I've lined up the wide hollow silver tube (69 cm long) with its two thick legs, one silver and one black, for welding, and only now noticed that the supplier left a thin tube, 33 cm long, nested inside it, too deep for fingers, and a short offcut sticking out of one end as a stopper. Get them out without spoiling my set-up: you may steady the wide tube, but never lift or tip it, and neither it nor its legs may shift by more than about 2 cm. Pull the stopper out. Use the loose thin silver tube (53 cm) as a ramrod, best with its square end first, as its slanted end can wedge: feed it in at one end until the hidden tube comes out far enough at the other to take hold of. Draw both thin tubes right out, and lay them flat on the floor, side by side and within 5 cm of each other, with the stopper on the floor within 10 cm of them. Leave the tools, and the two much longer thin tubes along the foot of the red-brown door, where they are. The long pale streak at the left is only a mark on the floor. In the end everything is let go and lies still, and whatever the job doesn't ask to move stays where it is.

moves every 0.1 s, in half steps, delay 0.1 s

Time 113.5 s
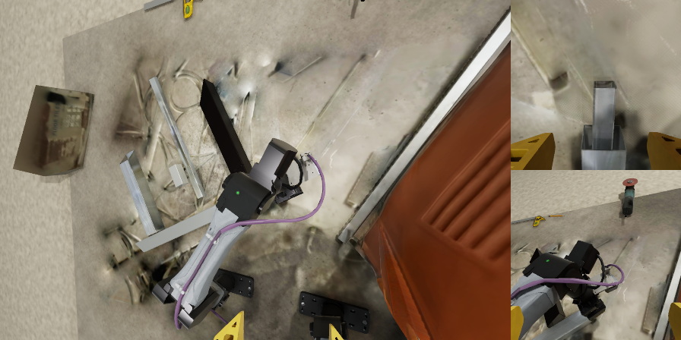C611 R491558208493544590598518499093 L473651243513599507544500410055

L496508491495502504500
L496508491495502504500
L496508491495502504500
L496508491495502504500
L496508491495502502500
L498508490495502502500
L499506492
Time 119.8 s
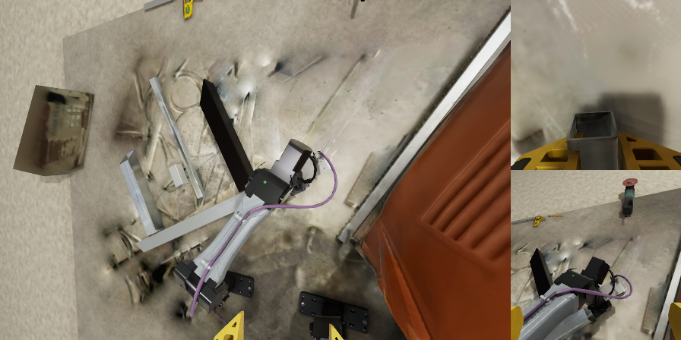C611 R491558208493544590598518499093 L480671246517598510544501410016

L638478555518504452500
L629478550517504455500
L634478550516506453500
L637476551518506452500
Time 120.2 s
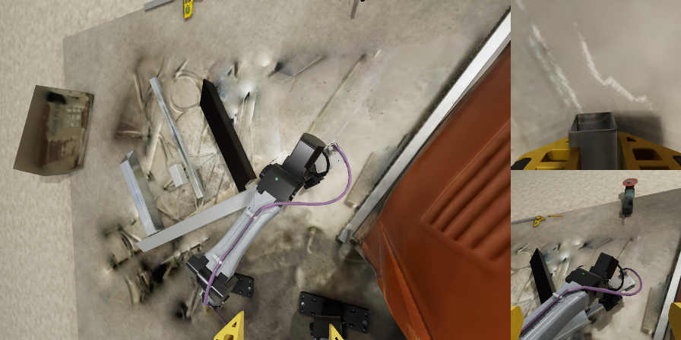C611 R491558208493544590598518499093 L492671252528595516545501411016

L626476547515506456500
L624476543515506456500
L500500500500500500500
L500500500500500500500
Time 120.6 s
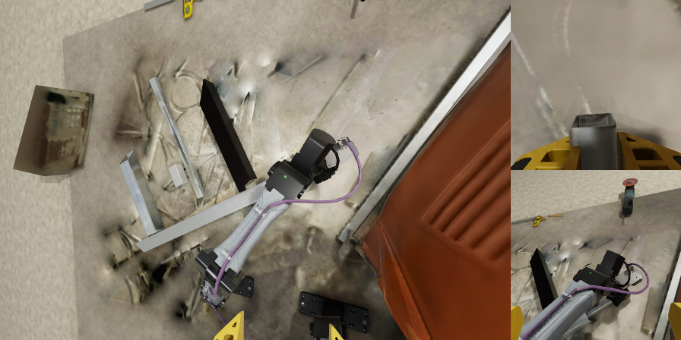C611 R491558208493544590598518499093 L500671257536591520546502411016

L490502487
L492502488
L490502487
L491502491
L497500497498500501500
L500498500500500500500
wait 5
L522490505502502490500
L544480511504502481500
L564480515506504475500
L581480521509506470500
